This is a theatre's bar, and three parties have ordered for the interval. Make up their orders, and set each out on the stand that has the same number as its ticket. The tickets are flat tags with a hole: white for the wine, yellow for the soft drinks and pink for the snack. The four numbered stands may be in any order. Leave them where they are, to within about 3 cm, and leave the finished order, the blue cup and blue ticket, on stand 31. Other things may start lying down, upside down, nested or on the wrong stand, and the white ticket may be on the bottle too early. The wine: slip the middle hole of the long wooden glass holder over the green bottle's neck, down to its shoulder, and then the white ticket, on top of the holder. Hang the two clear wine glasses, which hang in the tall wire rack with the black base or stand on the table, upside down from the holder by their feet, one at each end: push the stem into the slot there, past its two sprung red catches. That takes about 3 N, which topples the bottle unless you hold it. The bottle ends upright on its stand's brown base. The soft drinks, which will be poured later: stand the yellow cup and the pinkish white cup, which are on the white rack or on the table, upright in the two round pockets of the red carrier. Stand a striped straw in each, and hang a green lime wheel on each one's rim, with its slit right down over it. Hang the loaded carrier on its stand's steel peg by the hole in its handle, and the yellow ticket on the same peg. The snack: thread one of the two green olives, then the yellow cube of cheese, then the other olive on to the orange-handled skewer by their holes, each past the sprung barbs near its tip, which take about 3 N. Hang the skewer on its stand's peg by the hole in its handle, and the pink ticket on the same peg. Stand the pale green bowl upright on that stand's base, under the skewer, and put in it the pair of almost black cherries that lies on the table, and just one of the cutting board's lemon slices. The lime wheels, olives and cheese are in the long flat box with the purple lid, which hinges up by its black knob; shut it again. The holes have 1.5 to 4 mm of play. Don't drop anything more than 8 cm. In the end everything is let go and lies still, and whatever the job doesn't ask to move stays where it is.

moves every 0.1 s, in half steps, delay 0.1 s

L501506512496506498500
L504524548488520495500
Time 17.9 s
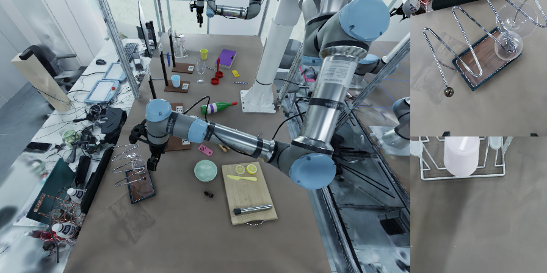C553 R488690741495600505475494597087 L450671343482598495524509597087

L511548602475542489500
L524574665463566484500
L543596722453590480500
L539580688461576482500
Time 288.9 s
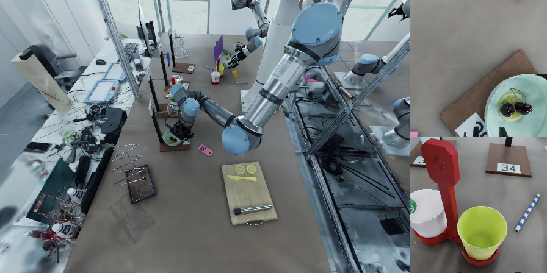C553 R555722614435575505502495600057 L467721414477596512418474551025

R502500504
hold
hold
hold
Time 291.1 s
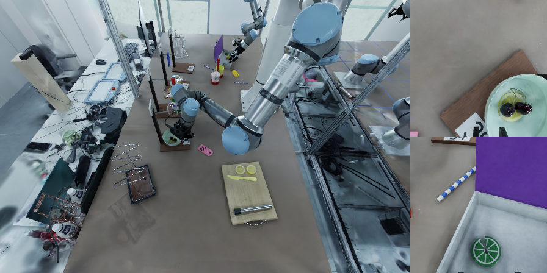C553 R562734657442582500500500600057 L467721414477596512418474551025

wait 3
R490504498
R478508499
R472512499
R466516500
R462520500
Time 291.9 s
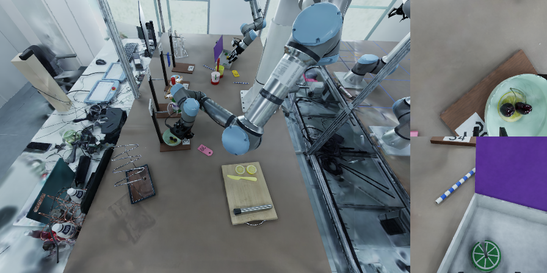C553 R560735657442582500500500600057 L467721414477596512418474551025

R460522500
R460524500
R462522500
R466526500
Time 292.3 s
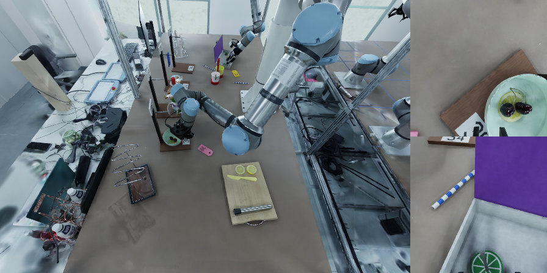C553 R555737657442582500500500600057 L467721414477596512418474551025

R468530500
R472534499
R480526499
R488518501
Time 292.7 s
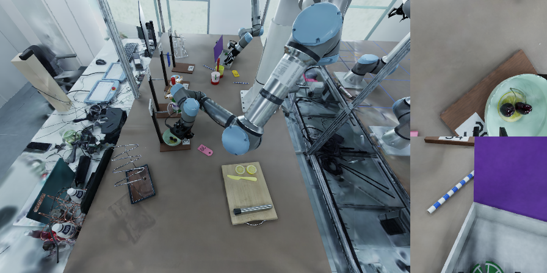C553 R551741657442582500500500600057 L467721414477596512418474551025

R494510500500500498460
R498506500500500498460
R500502500500500498460
R500502500
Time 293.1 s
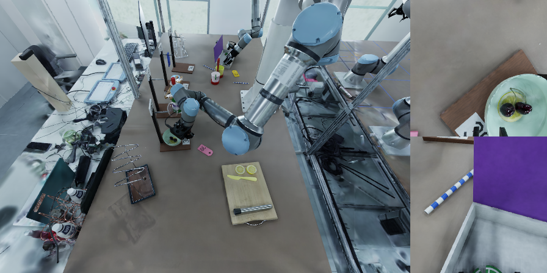C553 R550742657442582500500500600049 L467721414477596512418474551025

R500502500500500500460
R500502500500500500460
R500502500500500500460
hold
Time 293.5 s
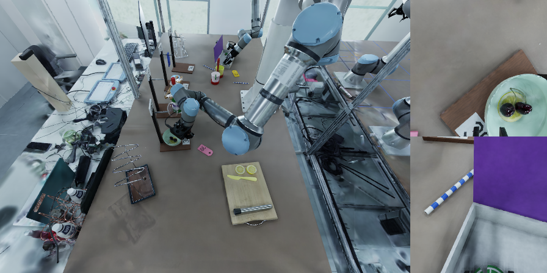C553 R550742657443582500500500600043 L467721414477596512418474551025

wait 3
R504476500
R504452500
R516410499
R524376501
R534352500
R540340500
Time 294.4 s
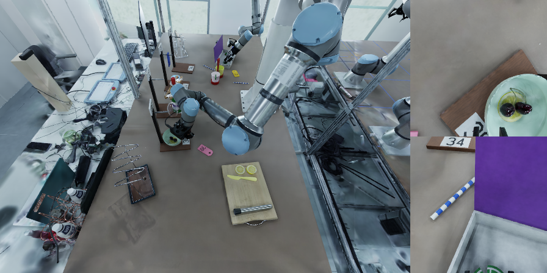C553 R551734657443582500500500600043 L467721414477596512418474551025

R538352498
R534366496
R524404495
R514438493
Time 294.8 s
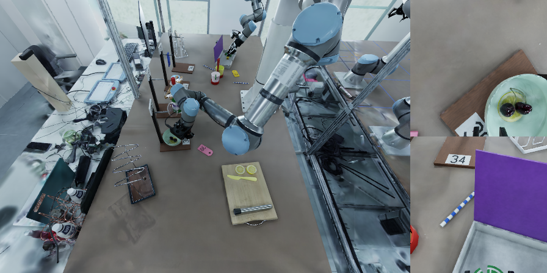C553 R556716657443582501500500600043 L467721414477596512418474551025

R506464494
R502482496
R500490498
R500494498
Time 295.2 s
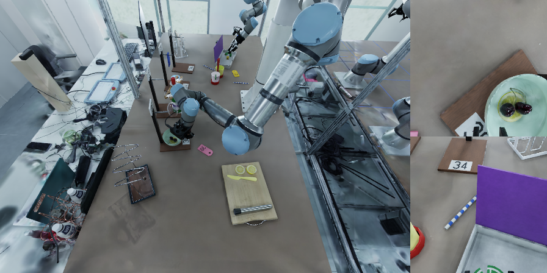C553 R557710657443582500500500600043 L467721414477596512418474551025

hold
hold
hold
hold
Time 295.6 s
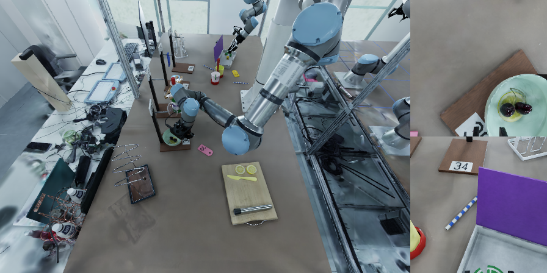C553 R557710657443582500500500600043 L467721414477596512418474551025

hold
R500504500502498500490
R502508500506494502490
R502514496514486503490
R504524494522476505490
R504530490532468506490
R505536486542458506490
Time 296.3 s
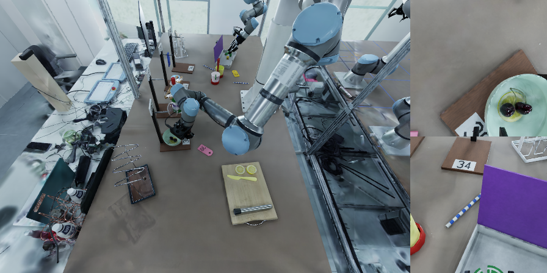C553 R558711656442581501494495600043 L467721414477596512418474551025

R503540480550452508490
R503542476558446507490
R503542470564444507490
R500542466568442505490
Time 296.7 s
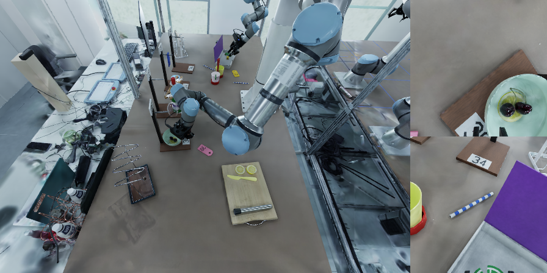C553 R558716654439579505476475594043 L467721414477596512418474551025

R498540462570442503490
R494536460570442501490
R492530458568444501490
R490526458566448499490
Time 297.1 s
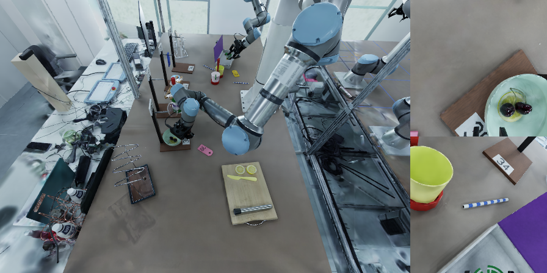C553 R558720649435575512456450574043 L467721414477596512418474551025

R490520460560454499490
R490516464554460497490
R491512470544468498490
R493508478532478498490
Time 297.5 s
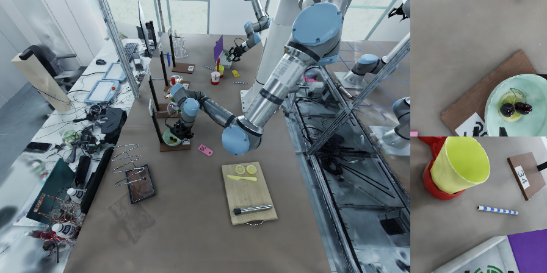C553 R557723645432571518443434549043 L467721414477596512418474551025

R495504486520486499490
R498502492512492499490
R500502496506496500490
hold
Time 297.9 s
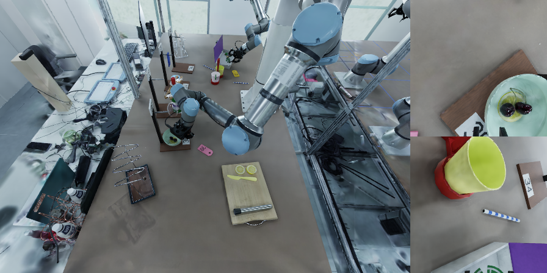C553 R556724643431570520439430537043 L467721414477596512418474551025

hold
hold
R500502500502498500490
R498502496508494500490
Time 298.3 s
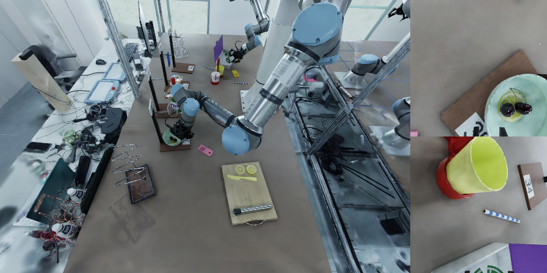C553 R556724642431570520439429536043 L467721414477596512418474551025

R495502488516488499490
R491502480526482497490
R487502471538474496490
R484500461548468494490
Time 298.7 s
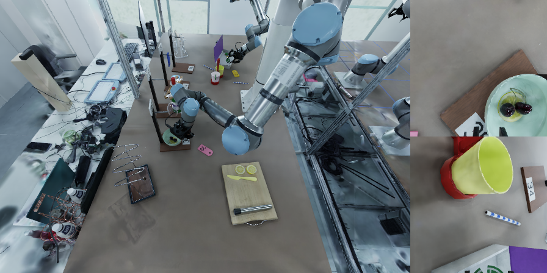C553 R555724641430568522437427526043 L467721414477596512418474551025

R480498455558462493490
R475494447566458491490
R471490443572456488490
R469484439575454486490
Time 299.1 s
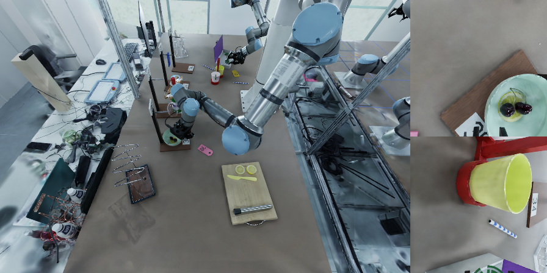C553 R553724636429565526433426502043 L467721414477596512418474551025

R465480438577456484490
R465474438577456482490
R463470440575460482490
R463468442571462482490
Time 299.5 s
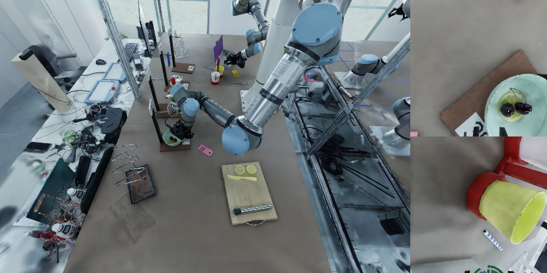C553 R550722628427560533432436466043 L467721414477596512418474551025

R465466448565466483490
R470468455555472483490
R474472463545478486490
R481478475534484490490
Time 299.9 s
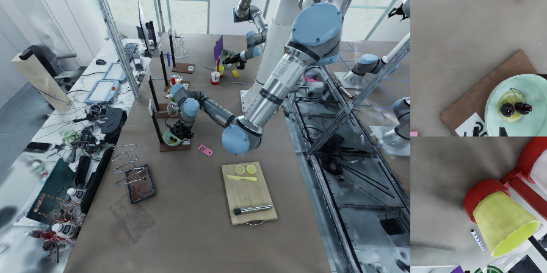C553 R545718622426555538434454440043 L467721414477596512418474551025

R487486485522490493490
R494492490512494497490
R496496496506496498490
hold
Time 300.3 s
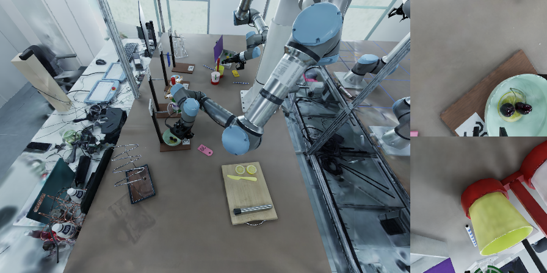C553 R544716619426554540436463432043 L467721414477596512418474551025

hold
hold
hold
hold
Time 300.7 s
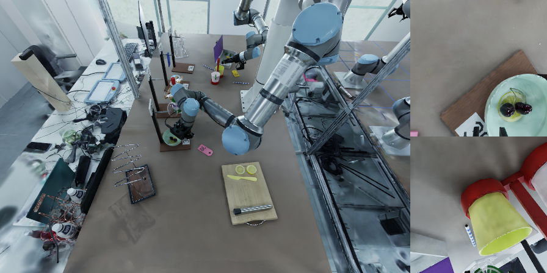C553 R543716619426554540437464431043 L467721414477596512418474551025

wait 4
R498512498500502502490
R496524498502504504490
R496526498
R496526498
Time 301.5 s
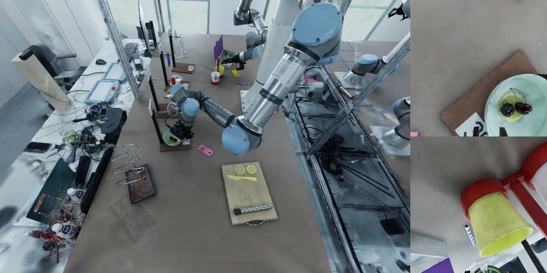C553 R543717619426553541437463432043 L467721414477596512418474551025

R498522500
R498520500
R500520498
R500520498
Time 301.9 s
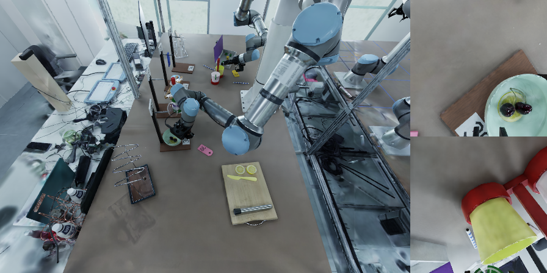C553 R543720619425552542436463432043 L467721414477596512418474551025

R500520498
R500518498
R500518498
R498518498
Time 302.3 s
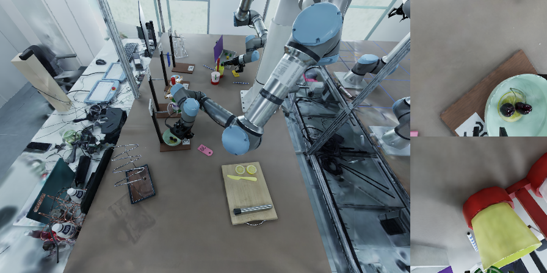C553 R543722619425552542436463432043 L467721414477596512418474551025

R498520498
R498520498
R500520496
R500520496
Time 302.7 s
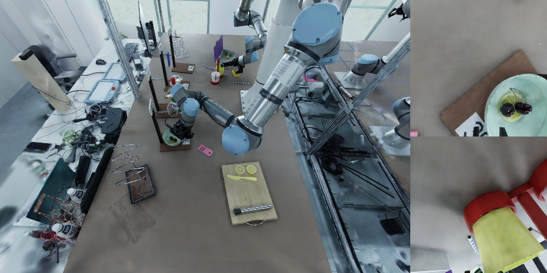C553 R542724619425552542436463432043 L467721414477596512418474551025

R500518496
R500514498500500500514
R500510498500500500514
R500508500500500500514
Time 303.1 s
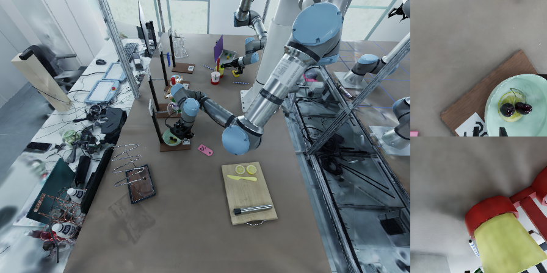C553 R542726619425552542436463432043 L467721414477596512418474551025

R500504498502500500514
R500504498502500500509
hold
hold
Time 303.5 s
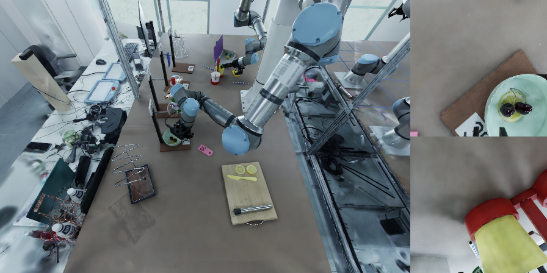C553 R542726619425552542436463432057 L467721414477596512418474551025

hold
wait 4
R514488493
R527478487
R541452478
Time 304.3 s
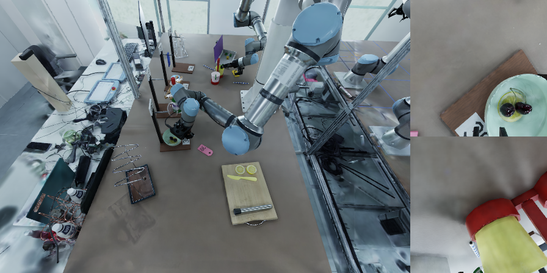C553 R543726619425551542436464432057 L467721414477596512418474551025

R549430472
R547422472
R541420476
R529440483
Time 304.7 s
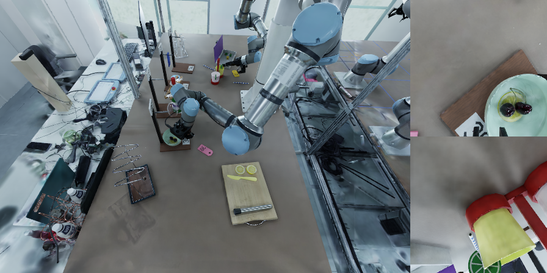C553 R548719616425551542436464432057 L467721414477596512418474551025

R517460489
R510478494
R506488496
R504494498
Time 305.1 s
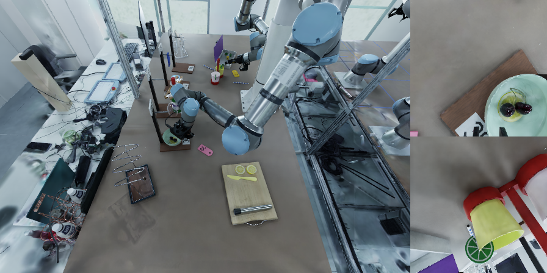C553 R550714614425551542436464432057 L467721414477596512418474551025

R502496498
hold
hold
hold
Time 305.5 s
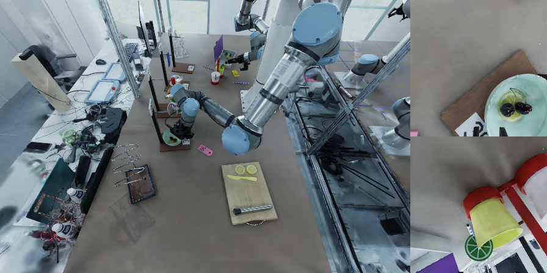C553 R551713614426552542436464432057 L467721414477596512418474551025

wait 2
R502504502496504500500
R508514508484516501500
R519526515468536502500
R531542521450558502500
R545556524434578503500
R559566517422596504500
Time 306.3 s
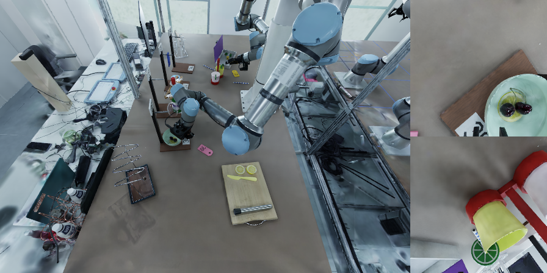C553 R553715615431557545429456446057 L467721414477596512418474551025

R568572507416608504500
R576572494416614502500
R577566480420614500500
R573556472428606498500
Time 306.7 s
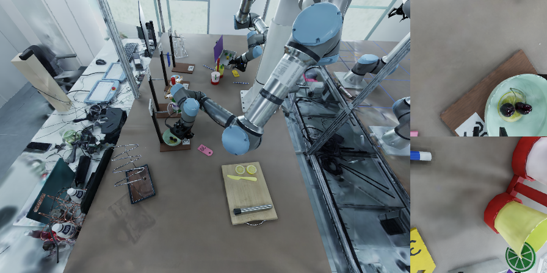C553 R561724616450572548417445497057 L467721414477596512418474551025

R565544469442592497500
R549532474458570496500
R531520482474546497500
R518512491486526499500
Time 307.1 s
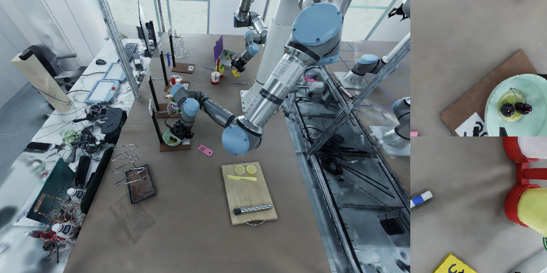C553 R569730612471586542425452546057 L467721414477596512418474551025

R508508498492514500500
R504504500496506500500
R500504502
hold
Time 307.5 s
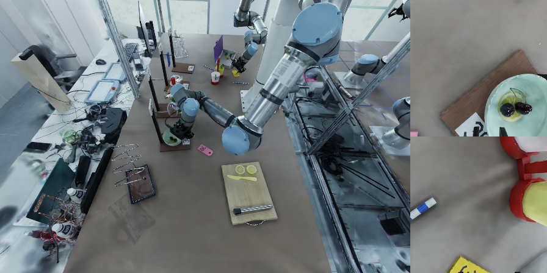C553 R570730611473587541428454552057 L467721414477596512418474551025

hold
hold
R502502500498506500500
R513506489490518498500
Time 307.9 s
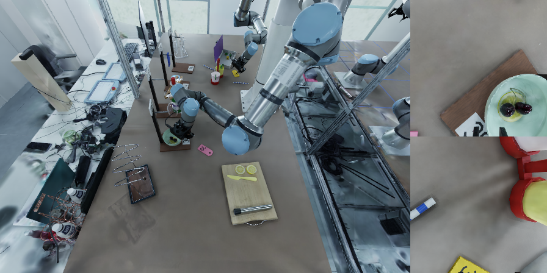C553 R570730611474587541428454552057 L467721414477596512418474551025

R527510475480538495500
R542514458468560492500
R557512439457580488500
R568508421451596482500
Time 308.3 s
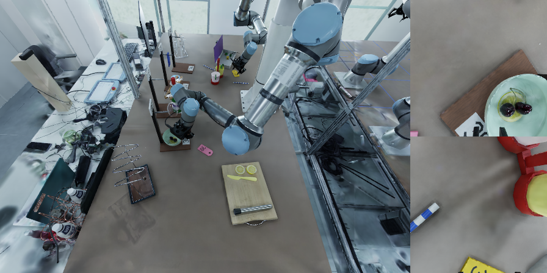C553 R573732609480591537436460565057 L467721414477596512418474551025

R575498406449606478500
R577486396449608472500
R573474394452604468500
R565464401458594468500
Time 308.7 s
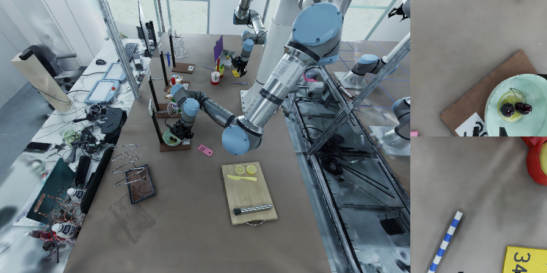C553 R583732597503598518473484595057 L467721414477596512418474551025

R556462415466580470500
R541466436477558475500
R526476459485538483500
R515484475491522488500
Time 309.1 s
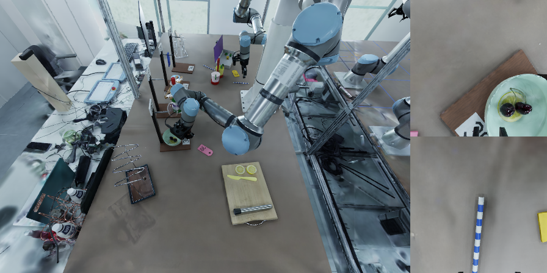C553 R588728588517598503500497600057 L467721414477596512418474551025

R507492488496512494500
R504496494498506498500
R502498496
hold
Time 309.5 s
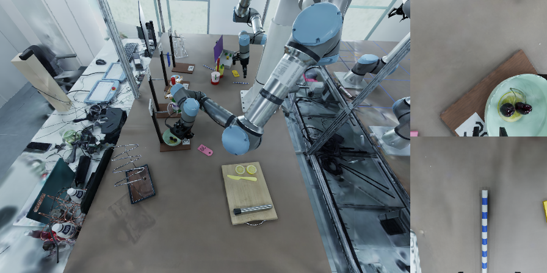C553 R590727586521598499508500600057 L467721414477596512418474551025

hold
R492506498500498500474
R482512499500498500474
R472520501500498500474
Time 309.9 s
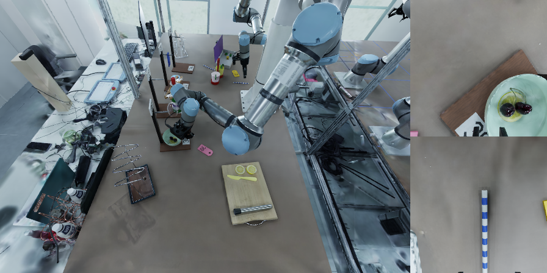C553 R590727586520598498508500600056 L467721414477596512418474551025

R464524502
R468522502500500500490
R466524502
R464524500
